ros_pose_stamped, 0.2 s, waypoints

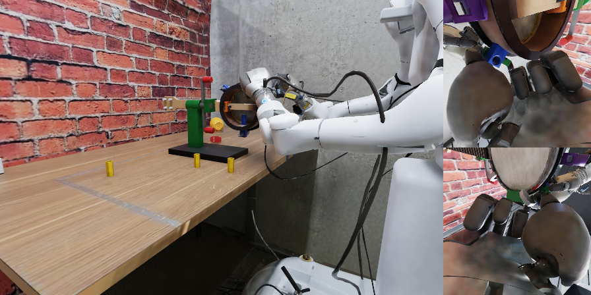R 364 -70 251, 40 87 -30, -57 -3 -82, 10, tips -59 -153 225, -58 -171 225, -30 -140 134, -6 -137 139, 10 -146 127. L 378 -6 253, 39 -87 -30, 67 5 74, 57, tips -66 138 220, -67 209 220, -28 153 120, -7 157 116, 12 161 110. Camera 28 820 242, 52 -83 -22, -85 -53 0
right_pose: {position: {x: 0.3643, y: -0.0696, z: 0.2507}, orientation: {x: -0.716, y: 0.373, z: 0.029, w: 0.590}}
right_gripper: {position: 0.0100}
right_thumb: {thumb_x: -0.0590, thumb_y: -0.1528, thumb_z: 0.2251}
right_index: {index_x: -0.0579, index_y: -0.1709, index_z: 0.2246}
right_middle: {middle_x: -0.0296, middle_y: -0.1397, middle_z: 0.1344}
right_ring: {ring_x: -0.0060, ring_y: -0.1370, ring_z: 0.1394}
right_little: {little_x: 0.0096, little_y: -0.1465, little_z: 0.1271}
left_pose: {position: {x: 0.3780, y: -0.0057, z: 0.2534}, orientation: {x: 0.686, y: 0.427, z: -0.076, w: 0.585}}
left_gripper: {position: 0.0571}
left_thumb: {thumb_x: -0.0665, thumb_y: 0.1381, thumb_z: 0.2199}
left_index: {index_x: -0.0666, index_y: 0.2092, index_z: 0.2200}
left_middle: {middle_x: -0.0280, middle_y: 0.1532, middle_z: 0.1198}
left_ring: {ring_x: -0.0075, ring_y: 0.1571, ring_z: 0.1162}
left_little: {little_x: 0.0119, little_y: 0.1612, little_z: 0.1100}

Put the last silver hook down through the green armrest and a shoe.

right_pose: {position: {x: 0.3641, y: -0.0564, z: 0.2509}, orientation: {x: -0.717, y: 0.374, z: 0.030, w: 0.588}}
right_gripper: {position: 0.0000}
right_thumb: {thumb_x: -0.0593, thumb_y: -0.1525, thumb_z: 0.2253}
right_index: {index_x: -0.0578, index_y: -0.1706, index_z: 0.2244}
right_middle: {middle_x: -0.0296, middle_y: -0.1398, middle_z: 0.1342}
left_pose: {position: {x: 0.3777, y: -0.0057, z: 0.2531}, orientation: {x: 0.686, y: 0.427, z: -0.075, w: 0.584}}
left_gripper: {position: 0.0138}
left_thumb: {thumb_x: -0.0665, thumb_y: 0.1380, thumb_z: 0.2199}
left_middle: {middle_x: -0.0280, middle_y: 0.1533, middle_z: 0.1197}
left_ring: {ring_x: -0.0075, ring_y: 0.1570, ring_z: 0.1163}
